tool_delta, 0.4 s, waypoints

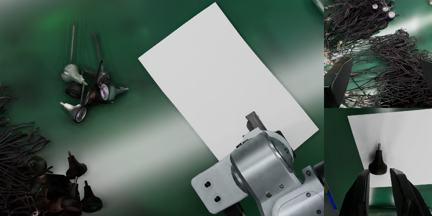R 147 673 39, 22 97 13, -53 0 85, 22. L -337 526 -34, 4 57 82, 100 -2 -4, 82. Camera 717, 2 99 14, 100 -2 0

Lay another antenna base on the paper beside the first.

R528547475487501452499 L500500500
